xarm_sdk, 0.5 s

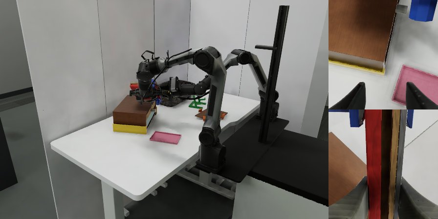R 409 135 198, 85 52 -7, 40 -56 72, 26. L 353 272 192, 39 -44 -81, -75 -66 0, 37. Camera -441 1112 636, 59 -71 -38, -77 -64 1
right.set_servo_cartesian([408.9, 135.0, 198.4, 95.4, -43.7, 117.8])
right.set_gripper_position(220)
left.set_servo_cartesian([353.1, 271.8, 192.2, 180.0, -36.2, -48.5])
left.set_gripper_position(317)

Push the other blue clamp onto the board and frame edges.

right.set_servo_cartesian([413.3, 130.1, 204.5, 90.7, 1.1, 119.4])
right.set_gripper_position(0)
left.set_servo_cartesian([353.0, 271.7, 192.1, 180.1, -36.2, -48.6])
left.set_gripper_position(321)
